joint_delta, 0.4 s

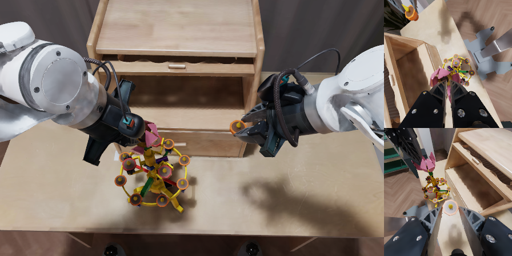R joints 47 -15 -32 -116 75 50 43, 394 -143 366, 27 58 -77, 91 -42 -1, 34. L joints -36 -41 15 -113 -38 33 -68, 375 62 367, 17 -30 -94, -87 39 -29, 6. Camera 94 -45 861, 52 -1 -85, -1 -100 0

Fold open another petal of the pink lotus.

R500500500500500500500466 L520441499579500480504499
